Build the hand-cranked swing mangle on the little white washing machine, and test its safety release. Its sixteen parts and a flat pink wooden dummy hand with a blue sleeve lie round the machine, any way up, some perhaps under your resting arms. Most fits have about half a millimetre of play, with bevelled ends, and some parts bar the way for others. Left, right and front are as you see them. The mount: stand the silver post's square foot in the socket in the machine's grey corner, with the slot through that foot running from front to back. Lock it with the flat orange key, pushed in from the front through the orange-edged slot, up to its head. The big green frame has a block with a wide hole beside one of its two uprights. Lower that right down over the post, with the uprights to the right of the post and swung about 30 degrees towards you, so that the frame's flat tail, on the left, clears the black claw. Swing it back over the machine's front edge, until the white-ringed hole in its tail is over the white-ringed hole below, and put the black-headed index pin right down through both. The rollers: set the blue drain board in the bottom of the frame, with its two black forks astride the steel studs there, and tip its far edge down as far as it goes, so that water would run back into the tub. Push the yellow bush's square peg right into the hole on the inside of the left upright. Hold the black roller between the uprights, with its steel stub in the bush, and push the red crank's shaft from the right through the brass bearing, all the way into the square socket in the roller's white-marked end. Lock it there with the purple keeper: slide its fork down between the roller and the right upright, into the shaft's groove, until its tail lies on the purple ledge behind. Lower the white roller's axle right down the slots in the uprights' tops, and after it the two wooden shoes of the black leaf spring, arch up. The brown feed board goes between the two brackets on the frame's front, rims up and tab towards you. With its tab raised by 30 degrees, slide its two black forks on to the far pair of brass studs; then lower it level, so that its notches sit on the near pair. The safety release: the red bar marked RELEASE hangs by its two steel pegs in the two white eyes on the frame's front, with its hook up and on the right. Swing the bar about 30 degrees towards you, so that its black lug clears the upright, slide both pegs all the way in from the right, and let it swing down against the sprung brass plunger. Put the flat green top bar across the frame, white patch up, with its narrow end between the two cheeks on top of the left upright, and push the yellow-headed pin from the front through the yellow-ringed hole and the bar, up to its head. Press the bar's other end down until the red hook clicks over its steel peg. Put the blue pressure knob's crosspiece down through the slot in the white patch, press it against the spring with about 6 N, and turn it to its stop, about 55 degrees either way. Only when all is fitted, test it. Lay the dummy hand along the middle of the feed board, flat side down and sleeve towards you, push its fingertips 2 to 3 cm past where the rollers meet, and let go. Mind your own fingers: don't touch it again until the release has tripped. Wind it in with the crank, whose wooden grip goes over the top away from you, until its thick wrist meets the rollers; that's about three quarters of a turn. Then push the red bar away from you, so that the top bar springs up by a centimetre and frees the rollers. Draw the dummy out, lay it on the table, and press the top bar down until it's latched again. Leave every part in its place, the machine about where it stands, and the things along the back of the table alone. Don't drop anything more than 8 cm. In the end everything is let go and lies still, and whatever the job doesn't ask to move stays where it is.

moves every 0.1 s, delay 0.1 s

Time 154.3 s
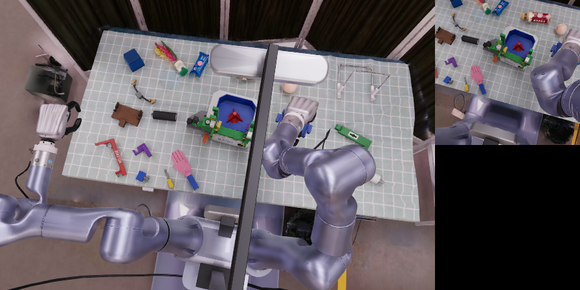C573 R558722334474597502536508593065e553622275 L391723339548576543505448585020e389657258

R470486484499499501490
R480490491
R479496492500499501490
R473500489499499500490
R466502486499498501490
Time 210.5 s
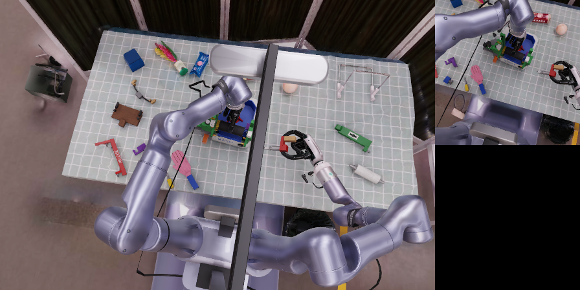C573 R560756326404481520517514598056e619687256 L513759343504568427520571567035e475666310

R497503504492506516490
R497504504492506516490
R498505505492506516490
R498507506493506516490
R498509506493507516490
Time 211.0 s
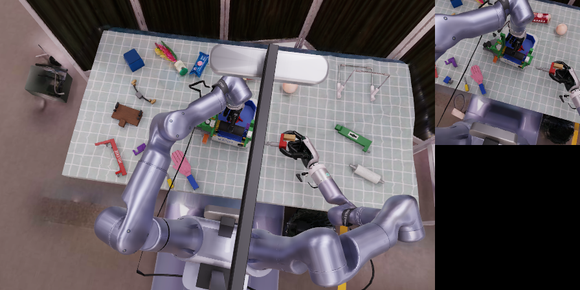C573 R559757328417457535521534592056e617692257 L513759343504568427520571567035e475666310

R497510506493506516490
R498507503495504510490
R497506501497502505490
R497506502497502506490
R497507502497502506490
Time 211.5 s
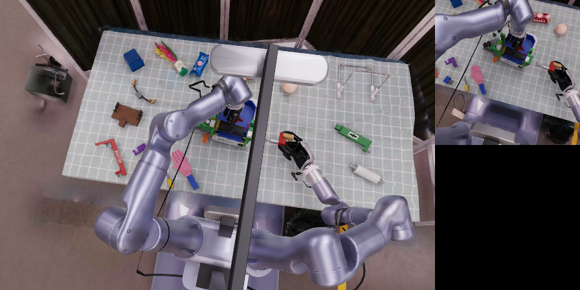C573 R558760331430445546520546586056e615697258 L513759343505568427520571567035e475666310

R496507502498502505490
R496507502498502505490
R497506502497502505490
R499504501498502503490
hold
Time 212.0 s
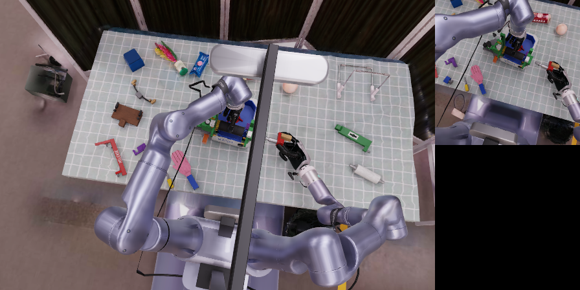C573 R557763332436442551519552583056e613701258 L513759343504568427520571567035e475666310

hold
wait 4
R497500501
R494500502
R492499502499499501490
R491499501
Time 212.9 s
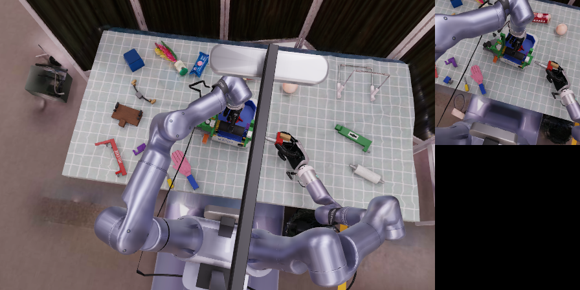C573 R556763332437442551519552583056e612702258 L513759343504568427520571567035e475666310

R492500502
R494500502499500501490
R492500501
R492500501
R492500502
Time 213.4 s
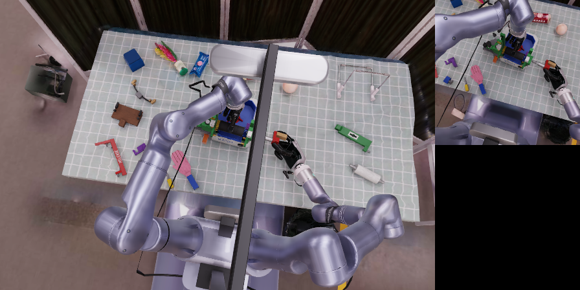C573 R553763333437442552519553583056e612702259 L513759343504568427520571567035e475666310

R492499502
R492499502
R493499502
R492499502
R492499502
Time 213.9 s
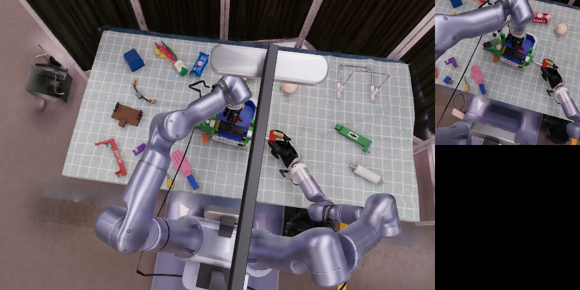C573 R550763334437442552519553583056e611703260 L513759343504568427520571567035e475666310

R493500501
R493500501
R493499502
R493499502
R492499502
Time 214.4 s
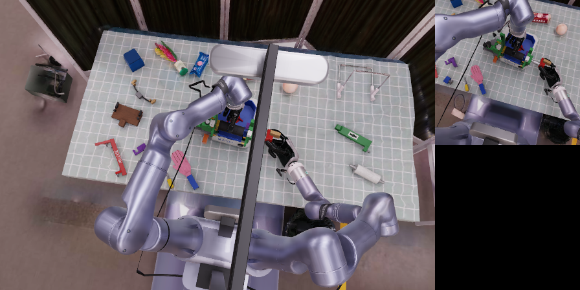C573 R547763335437442552519553582056e610704260 L513759343504568427520571567035e475666310

R491499501
R491499502
R491499502
R493499501
R496499501
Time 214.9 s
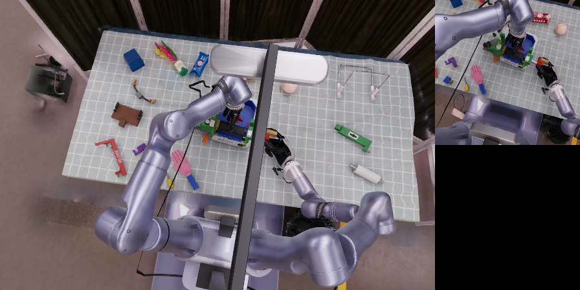C573 R544764336437442552519553582056e609705261 L513759343504568427520571567035e475666310

R497499500
R498499500
R498499500
R498499500
R498499500
R498499500
R498499500
R498499500
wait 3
R498500501
R496500502
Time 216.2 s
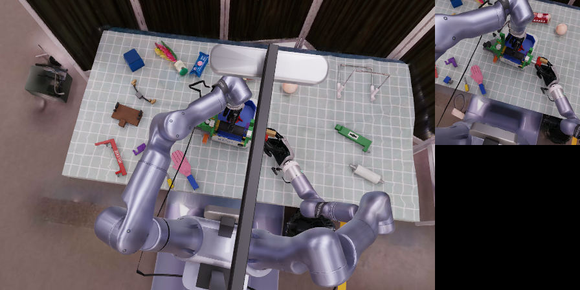C573 R543763336437442552518553582056e608706261 L513759343504568427520571567035e475666310

R496500502
R497500501
R496499501
R495499502
R493499502
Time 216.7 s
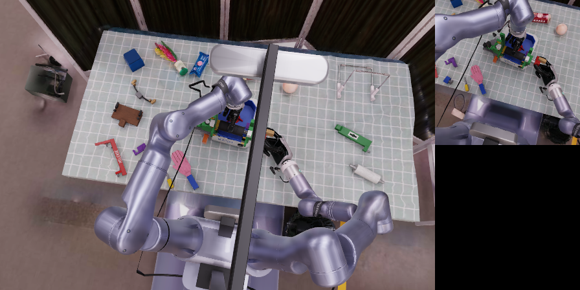C573 R542764336437442552519553582056e608706262 L513759343505568427519571567035e475666310

R500500500
R500500500 L501500498
L501500498
hold
hold
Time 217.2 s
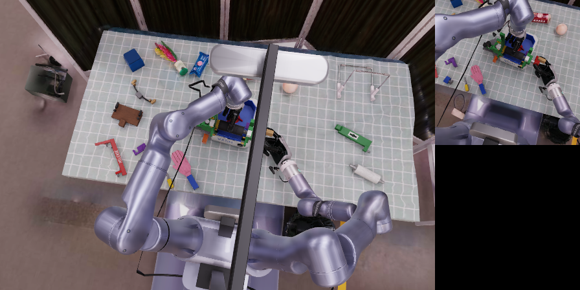C573 R541764337438442552518554582056e607707262 L513759343504568427519571568035e475666310

R497499502
R495499502
R496499502
R496499502
R495499502
R495499502
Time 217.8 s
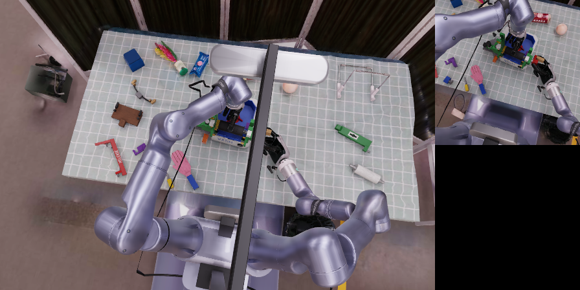C573 R539763337437442551518553583056e607707262 L513759343504568427519571567035e475666310

R495499502
R497499502
R499499501
hold
hold
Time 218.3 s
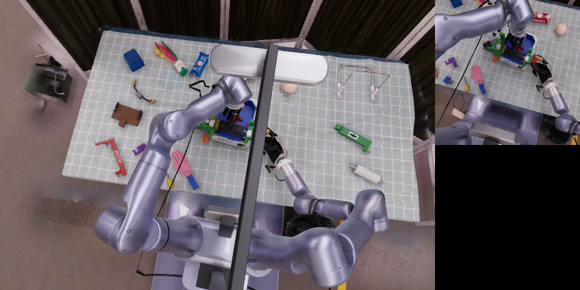C573 R537763338437442552518554582056e606708263 L513759343504568427519571568035e475666310

R500500501501500500523
R500500501501500500523
R499500500500501500513
R500501499499501500505
hold
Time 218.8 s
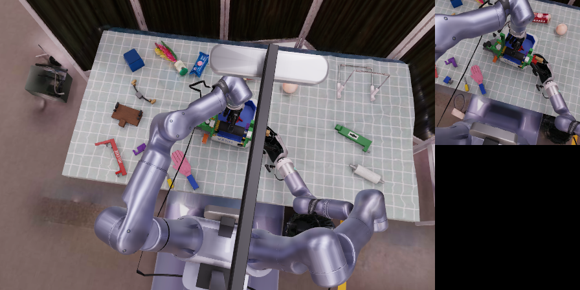C573 R537763338437442552519553583065e606708263 L513759343504568427520572567035e475666310

hold
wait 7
R503494499
R506487499
R512479499
R518475498
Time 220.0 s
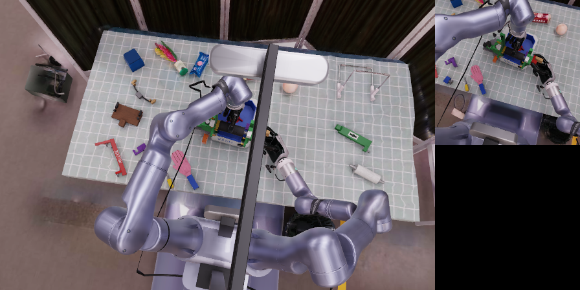C573 R538760337437442552518554582066e608705262 L513759343504568427520572567035e475666310

R520473498
R521471499 L497501502
R514483500 L498501500
R506495500
hold
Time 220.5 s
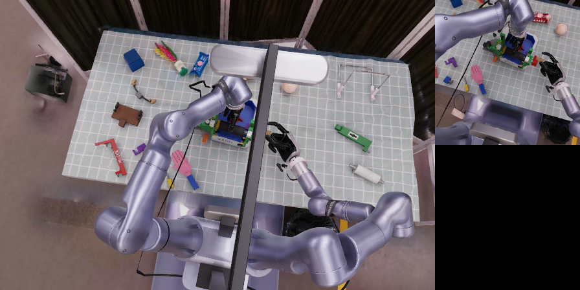C573 R545749336437442552519553583068e615695260 L514759343504568427520571567035e475666310

hold
hold
hold
hold
L499500500500501500517
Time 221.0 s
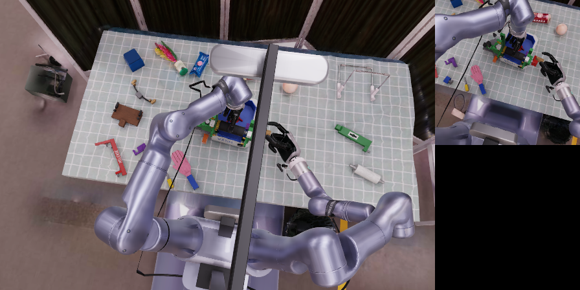C573 R545749336437442552519553582068e615695259 L514759343504568427520571567035e475666310

L499500500499501500517
L499500501500500500511
L502500499
L502500499
hold
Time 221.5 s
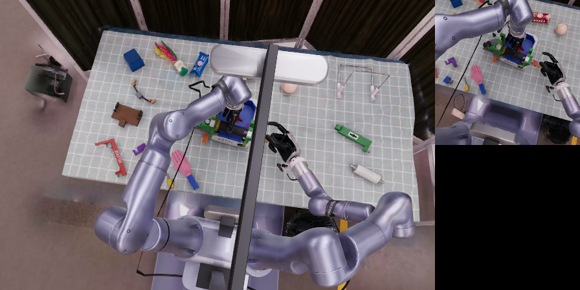C573 R545749336438442552519553582068e615695259 L513759343504568426520572567039e474666310

hold
hold
hold
hold
R501500499502499494460
R502501498504498489460
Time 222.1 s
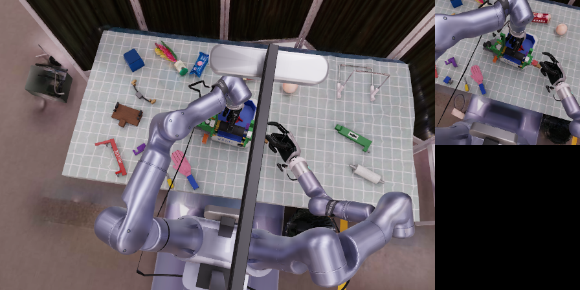C573 R546749336436443551520552583059e615695259 L513759343504568427520571567039e474666310

R502505497505497487462
R502509496506497485479
R502511496506497484494
R502511495505497485505
R503511495505497485500
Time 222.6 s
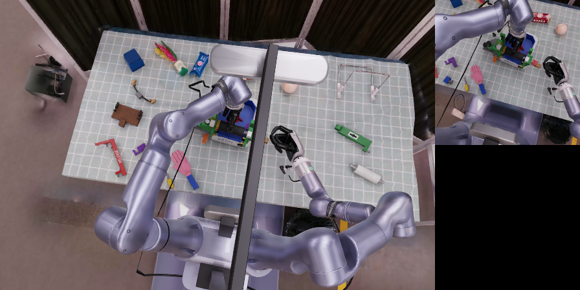C573 R547753334420457542527537589004e615695260 L513759343504568427520571567039e474666310

R503511496506497485500
R503511497506496485500
R503511496506496485500
R503511496506497484500
R502511496505497485500e497502505
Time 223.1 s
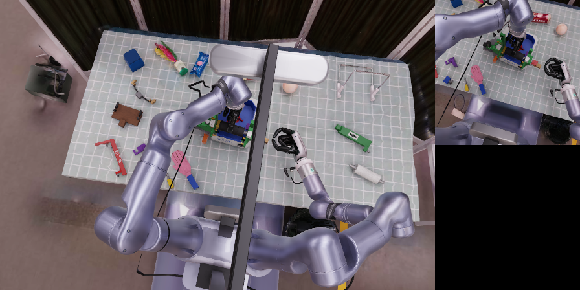C573 R550759333408478533530517594004e614696260 L513759343504568427520571567039e474666310

R497508499504498489500e495503508
R490505501503498492500
R487502502501498497500
R489500502
R490500502
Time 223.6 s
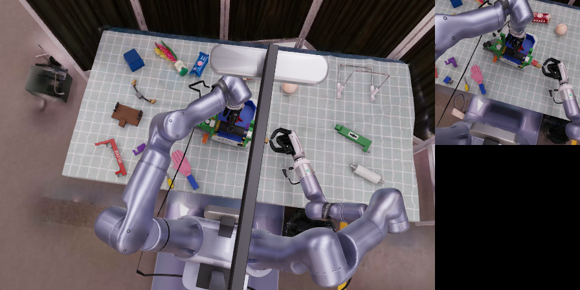C573 R548761333405491529529508595004e612698262 L513759343504568427520571567039e474666310

R490500501
R490500501
R491499502
R493499501
R495499500
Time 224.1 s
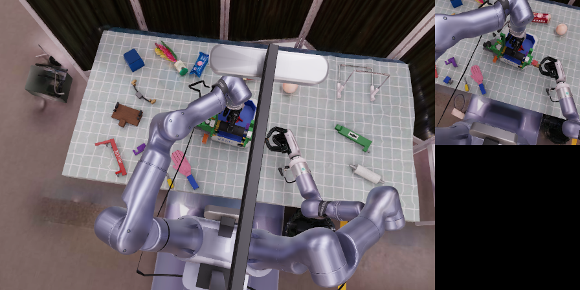C573 R544761334405491529529508596004e611699264 L513759343504568427520571567039e474666310

R497500500
R498500500
R498500500
R498500499
R498500499
R498500499
R498500499
R498500499
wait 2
R497501501
R496501501
R495500502
